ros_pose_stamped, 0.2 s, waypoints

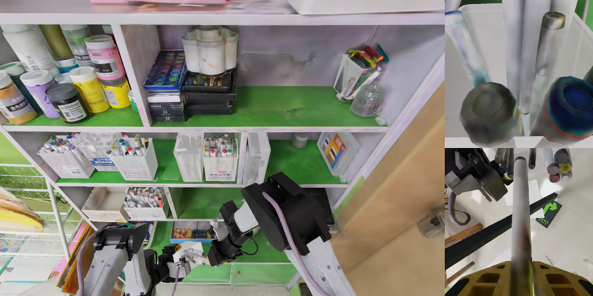R 299 30 -156, -24 51 -82, 33 -75 -57, 14. L 358 176 -302, 64 -52 -56, -75 -25 -62, 76. Camera 61 3 605, 73 1 -68, 1 -100 0
right_pose: {position: {x: 0.2986, y: 0.0301, z: -0.1558}, orientation: {x: -0.934, y: -0.199, z: 0.067, w: 0.289}}
right_gripper: {position: 0.0141}
left_pose: {position: {x: 0.3580, y: 0.1764, z: -0.3018}, orientation: {x: -0.640, y: 0.609, z: -0.466, w: 0.037}}
left_gripper: {position: 0.0760}

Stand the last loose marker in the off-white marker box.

right_pose: {position: {x: 0.3039, y: 0.0315, z: -0.1488}, orientation: {x: -0.933, y: -0.208, z: 0.056, w: 0.290}}
right_gripper: {position: 0.0000}
left_pose: {position: {x: 0.3580, y: 0.1762, z: -0.3008}, orientation: {x: -0.639, y: 0.611, z: -0.466, w: 0.037}}
left_gripper: {position: 0.0341}
